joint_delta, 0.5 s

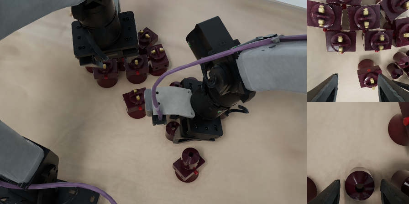R joints 42 103 50 -26 -25 -66, 189 34 28, -15 42 -89, 94 34 0, 44. L joints -12 82 54 -55 2 -35, 251 170 113, 11 -6 -99, 39 -92 10, 45. Camera -117 2 711, 45 12 -89, 25 -97 0

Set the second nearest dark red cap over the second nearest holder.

R499507503500500499456 L500500500500500500499
